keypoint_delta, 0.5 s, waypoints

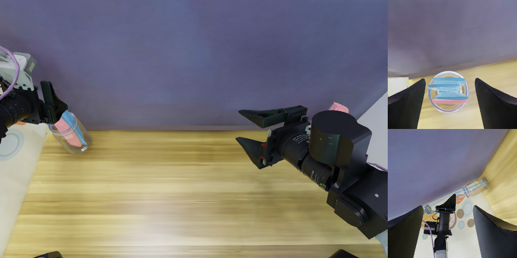R 110 439 281, -44 40 80, 1 90 -44, 65. L -369 509 395, 16 49 86, 98 0 -19, 65. Camera 717, 0 85 53, 100 0 0

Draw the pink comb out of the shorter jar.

R500500500500504498500496502 L481551451524424517518414531
